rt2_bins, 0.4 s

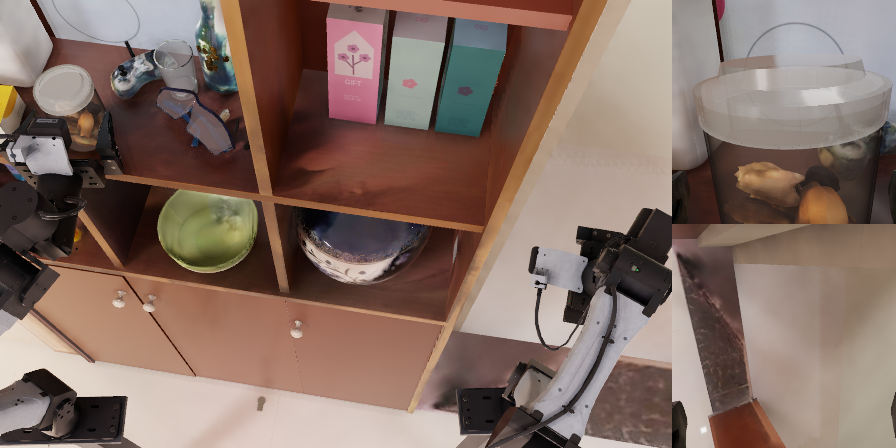R 162 -465 224, 43 -1 -90, 89 -19 43, 98. L 323 286 437, 100 -2 9, -2 -100 -3, 98. Camera -243 -73 1215, 45 -1 -89, -2 -100 0

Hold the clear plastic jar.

0 128 128 128 128 128 128 0 137 128 127 128 128 128 0
